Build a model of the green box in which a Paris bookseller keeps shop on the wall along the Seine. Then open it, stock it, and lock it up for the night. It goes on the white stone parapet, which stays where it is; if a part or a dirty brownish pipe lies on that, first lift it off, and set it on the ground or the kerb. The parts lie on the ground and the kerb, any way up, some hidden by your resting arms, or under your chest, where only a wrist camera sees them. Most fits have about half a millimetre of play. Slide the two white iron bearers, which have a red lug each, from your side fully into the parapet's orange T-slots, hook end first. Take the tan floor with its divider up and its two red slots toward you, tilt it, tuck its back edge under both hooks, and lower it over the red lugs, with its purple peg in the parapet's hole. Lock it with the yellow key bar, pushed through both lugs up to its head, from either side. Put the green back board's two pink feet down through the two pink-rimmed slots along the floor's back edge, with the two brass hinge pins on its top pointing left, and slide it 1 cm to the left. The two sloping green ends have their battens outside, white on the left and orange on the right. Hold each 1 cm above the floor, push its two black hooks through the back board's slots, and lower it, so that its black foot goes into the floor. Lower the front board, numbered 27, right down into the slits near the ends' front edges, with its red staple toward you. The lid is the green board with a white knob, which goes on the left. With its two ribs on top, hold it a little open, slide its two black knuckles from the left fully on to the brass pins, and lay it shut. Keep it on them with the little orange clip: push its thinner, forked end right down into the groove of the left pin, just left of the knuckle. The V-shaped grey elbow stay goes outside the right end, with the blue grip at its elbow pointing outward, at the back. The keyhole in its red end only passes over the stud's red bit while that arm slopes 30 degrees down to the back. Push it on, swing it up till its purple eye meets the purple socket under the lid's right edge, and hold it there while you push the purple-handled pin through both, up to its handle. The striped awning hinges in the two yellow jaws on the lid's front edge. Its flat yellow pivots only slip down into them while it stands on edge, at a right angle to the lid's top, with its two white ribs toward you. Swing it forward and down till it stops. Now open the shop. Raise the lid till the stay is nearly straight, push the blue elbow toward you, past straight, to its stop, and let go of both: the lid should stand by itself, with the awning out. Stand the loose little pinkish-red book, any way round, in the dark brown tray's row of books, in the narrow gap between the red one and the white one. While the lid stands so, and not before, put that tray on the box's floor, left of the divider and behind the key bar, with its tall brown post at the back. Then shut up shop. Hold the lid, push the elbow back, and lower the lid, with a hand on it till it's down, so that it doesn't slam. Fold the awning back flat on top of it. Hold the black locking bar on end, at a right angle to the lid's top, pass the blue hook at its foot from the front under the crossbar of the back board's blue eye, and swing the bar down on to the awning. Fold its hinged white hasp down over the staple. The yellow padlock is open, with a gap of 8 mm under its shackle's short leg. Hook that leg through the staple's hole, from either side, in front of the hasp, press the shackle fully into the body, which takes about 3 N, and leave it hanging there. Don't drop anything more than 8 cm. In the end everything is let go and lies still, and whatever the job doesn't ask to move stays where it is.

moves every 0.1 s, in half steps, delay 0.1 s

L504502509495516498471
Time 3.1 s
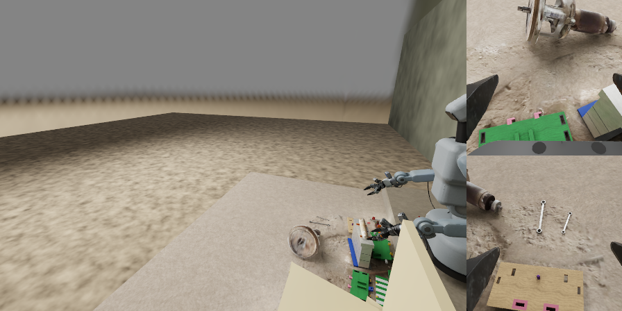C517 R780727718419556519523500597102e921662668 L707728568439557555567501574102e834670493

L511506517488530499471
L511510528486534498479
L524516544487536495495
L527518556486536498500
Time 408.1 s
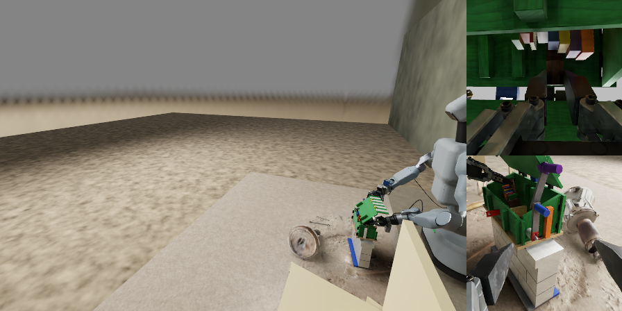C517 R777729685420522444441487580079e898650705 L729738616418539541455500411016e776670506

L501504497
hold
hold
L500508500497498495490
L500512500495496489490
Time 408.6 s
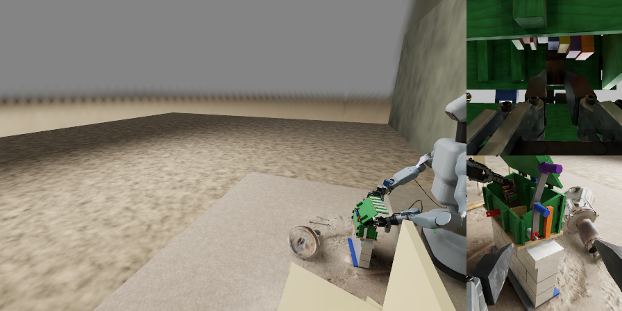C517 R777729685420522444441487580079e898650705 L729739615418540540456499410016e776670507

L497508504495496489490
L495504504497496490490
L497506504498496492490
L500508504497498495490
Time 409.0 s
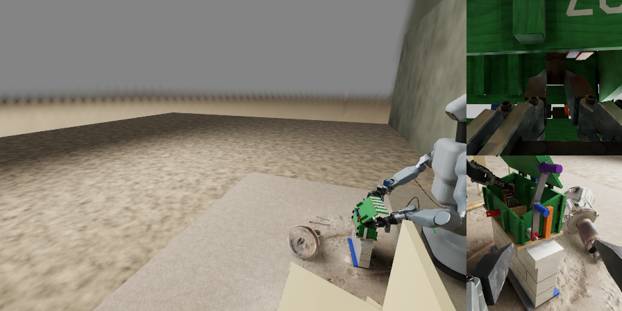C517 R777729685420522444441487580079e898650705 L728742615420548536458499409016e775670508

L500510504
L498512501498500496490
L499508498e510504497
L500500500500500500490
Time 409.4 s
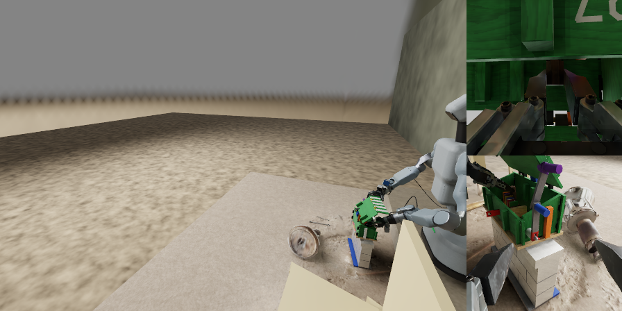C517 R777729685420522444441487580079e898650705 L728743616421550536459500409016e775671509

L500500500
hold
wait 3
L500500500500500500514
L499500498500500500512
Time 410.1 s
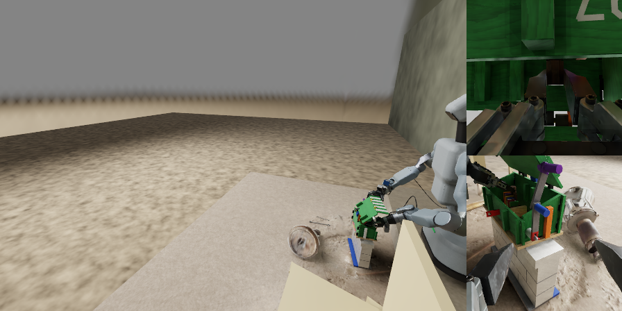C517 R777729685420522444441487580079e898650705 L728743616421550536459500409016e776671509

L499500498500500500510
hold
hold
hold
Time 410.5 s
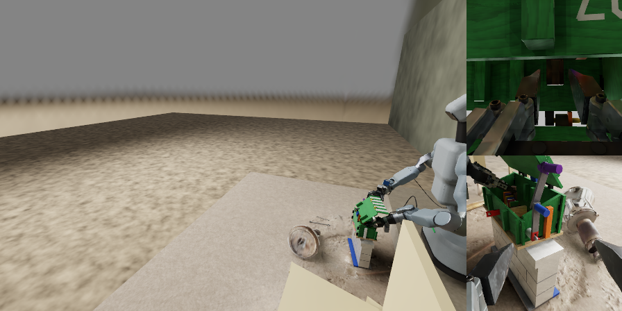C517 R777729685420522444441487580079e898650705 L728743616421550536459500409027e776671508

R494500496511490495460 L505488496503504512507
R489500492520482490460 L510474493510508524507
R474488488522478491460 L522476487509512522505
R470490479522478491474 L527474487506514517500
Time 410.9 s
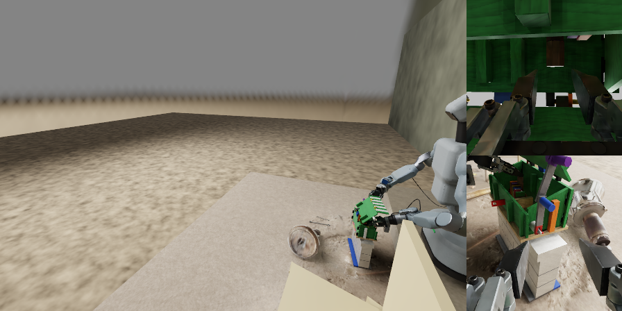C517 R776730684428533439432483571038e895648707 L729738615417537542454499411033e777670505

R461488475522478491486e476502510 L536470487504518509500
R457486472524478490494e470506508 L550474484504520503500
R450480471522480491500 L557476481503522501500
R452480470521480492500 L560478482499524498500
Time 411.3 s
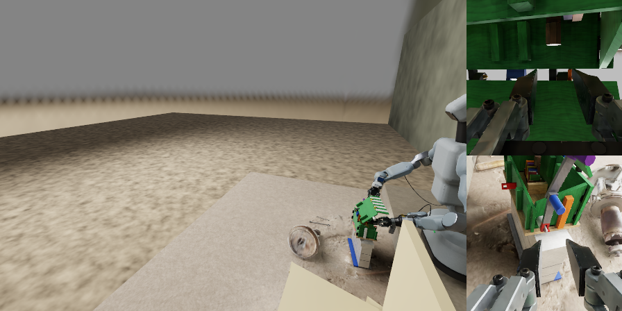C517 R770730679440548436421479558024e890648709 L735733612421531553444498417033e777665498

R459486471522478491500 L561482475498522496500
R463488474522478491500 L564484471497518495500
R469488482522478491500 L558494465493510490500
R479492488522478491500 L548498461491504486500
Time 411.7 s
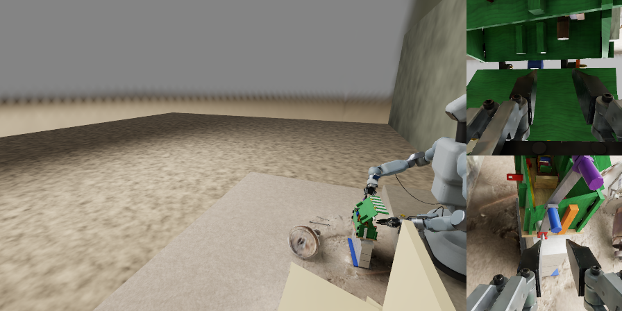C517 R762728674454563437412477541024e881650711 L746730606429534562433498425033e776656489

R488492495513488496500 L511504454494486483500
R494494496 L480510450494472483500
L466506452495468485500
L465504450496468482500
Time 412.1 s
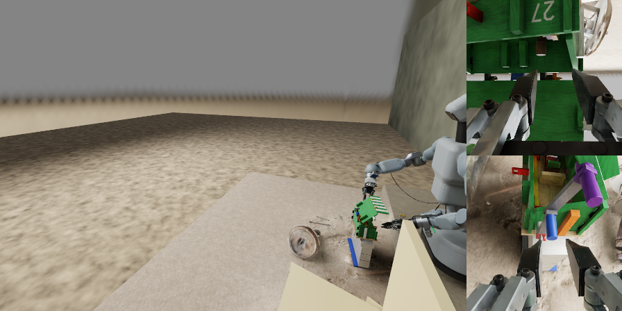C517 R760727672461569439408477533024e876650712 L746732596427546551443501418033e776652485

L468502449498468481500
L467500450498468483500
L469500450500468482500
L469498450502468481500
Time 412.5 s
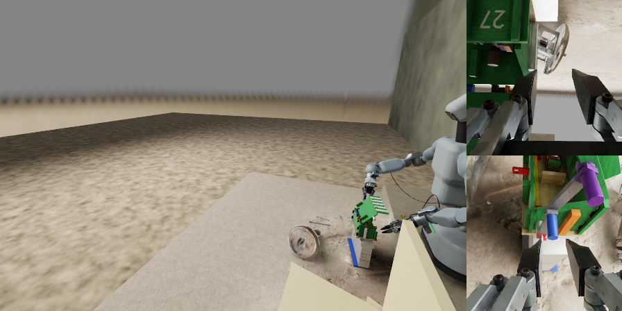C517 R760727673461569439408477533024e876650712 L740734584425558531465505406033e776651484

L470494452502470481500
L471494454502470481500
L473494458503470479500
L476492460505470478500
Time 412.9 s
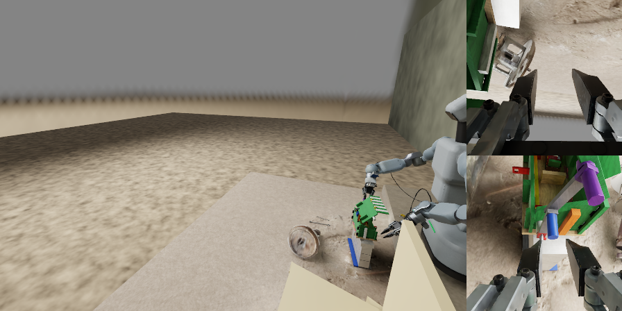C517 R760727673461569439408477533024e876650712 L735735573430570514489509401033e774647483

L476488465506472481500
L480490468506472481500
L484492472507472479500
L483490479509472478500
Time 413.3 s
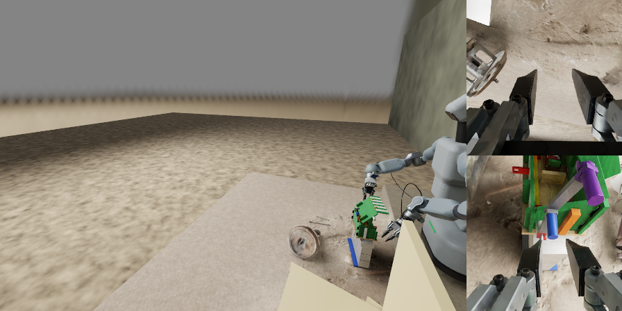C517 R760727673461569439408477533024e876650712 L732735565441581503512512401033e773642481

L483488484512474479500
L485486487512474479500
L486486489512474479500
L484488494515476480500
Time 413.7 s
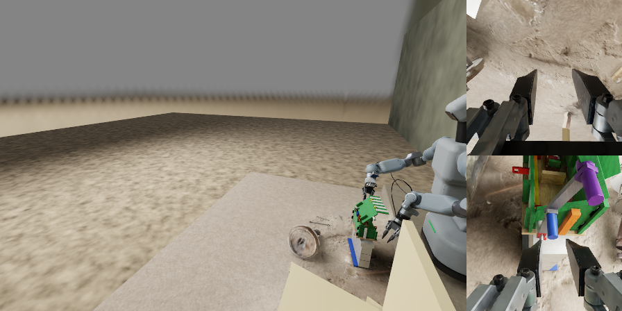C517 R760727673461569439408477533024e876650712 L732734562457590499534515407033e771638479

L486488498515476480500
L487486500514476478500
L486484509518478478500
L486482511519478480500
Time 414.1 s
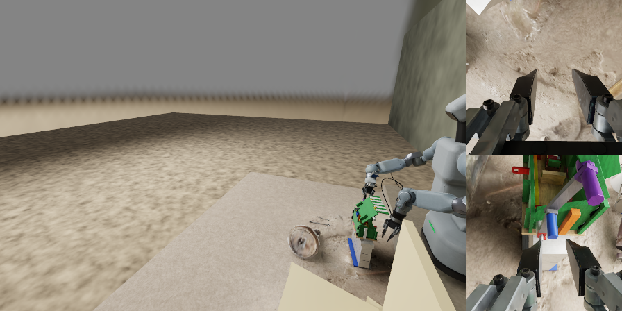C517 R760727673461569439408477533024e876650712 L731731562474596504552518417033e771634477

L489482514519478480500
L492482520521480479500
L489480523522480481500
L490480525522480481500
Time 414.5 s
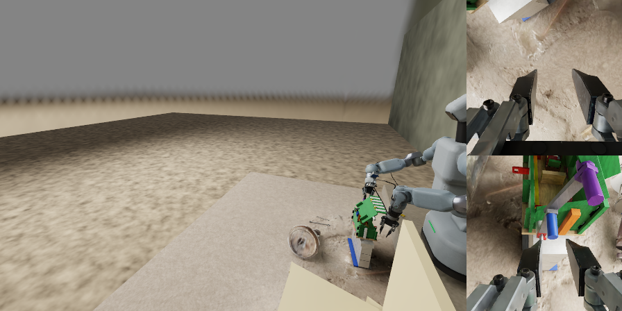C517 R760727673461569439408477533024e876650712 L730727567488598516567520429033e771631476

L492478529523482480500
L492478529526484481500
L490476529527484482500
L492476529527484482500
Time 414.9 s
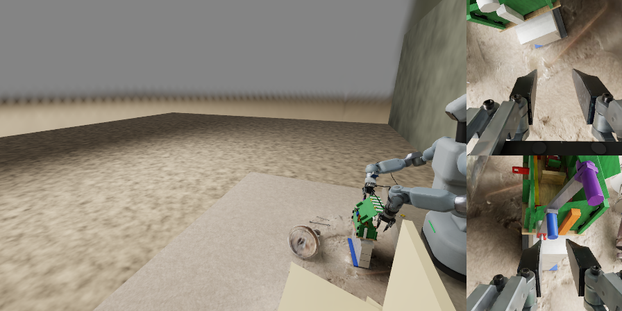C517 R760727673461569439408477533024e876650712 L730722574500594534579521442033e772630474

L493472530528484484500
L494472529529484486500
L497474526529488486500
L500480518523490489500
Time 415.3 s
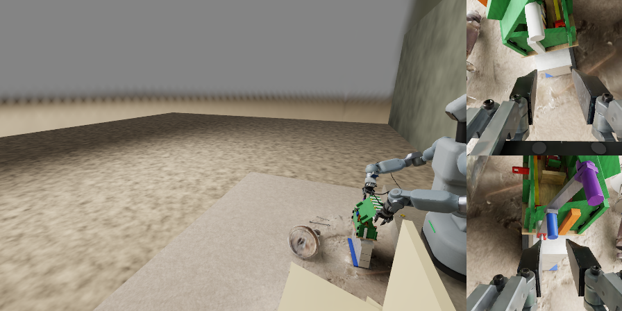C517 R760727673461569439408477533024e876650712 L729715582506584554587522456033e774627472

L497486512518492491500e503482492
L503486512515494495500
L504490507512496497500
L510492506509498496500
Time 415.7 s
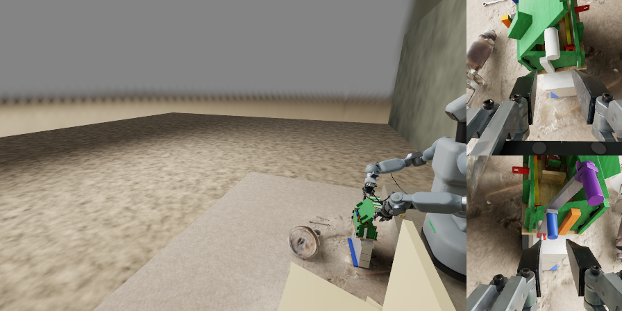C517 R760727673461569439408477533024e876650712 L728711585507575566590523464033e775624471

L506490508509496496500
L503490505509496496500
L504490507510498497500
L502494504508498498500
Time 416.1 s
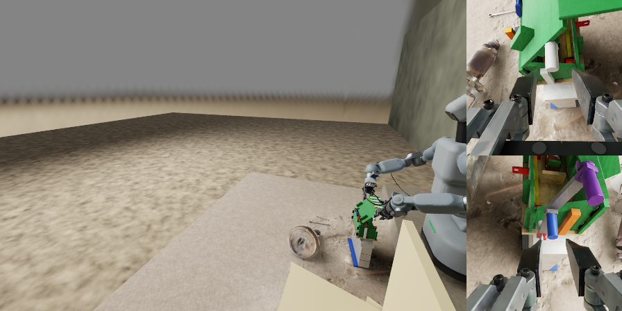C517 R760727673461569439408477533024e876650712 L729709587507570571592523468033e776623470

hold
hold
hold
hold
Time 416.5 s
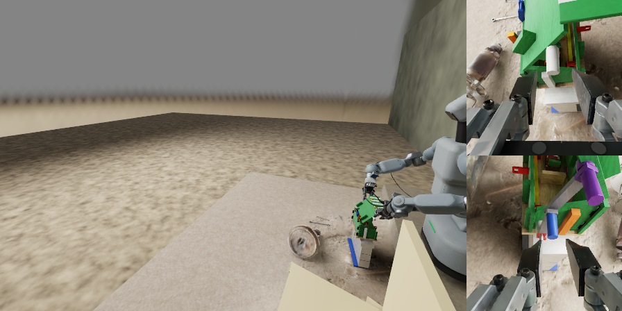C517 R760727673461569439408477533024e876650712 L730709587507568573592523469033e776623470

R492514488 L501514515
R486524480 L502524528
R485526474 L508526530
R491514486 L503516516
R495510489 L503514512
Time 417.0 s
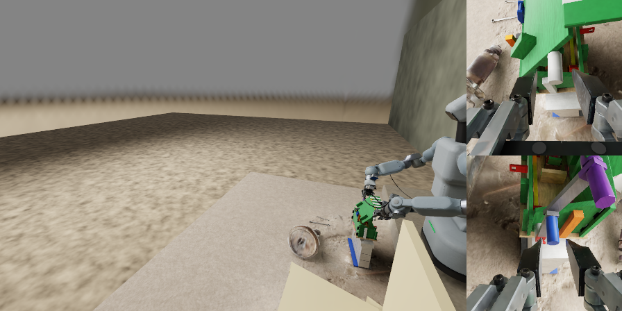C517 R758732670461569439408477533024e874653710 L730712592507568573592524469033e776629472

R492510488 L503516512
R493512486 L505516515
R496508491 L503510510
R496508493 L503506505
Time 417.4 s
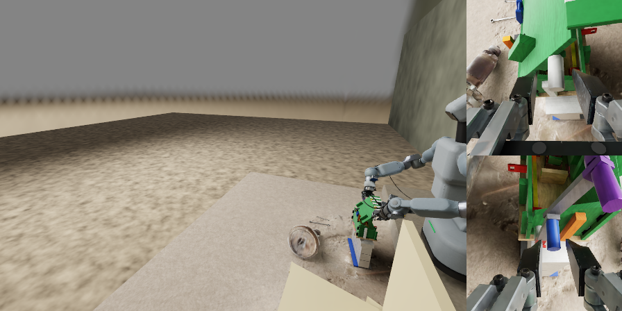C517 R757734668461569439408477533024e872655709 L730715595507568573592524469033e776633474

R493508490 L503504501
R494510487 L502504499
R495508489 L502502499
R496504493
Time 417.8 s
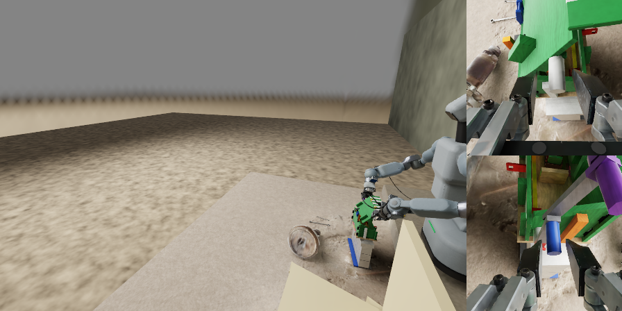C517 R756735666461569439408477533024e871656709 L730715595507568573592524469033e776633474

R497502495
L504502500
L504502500
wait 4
L501500502500500500467
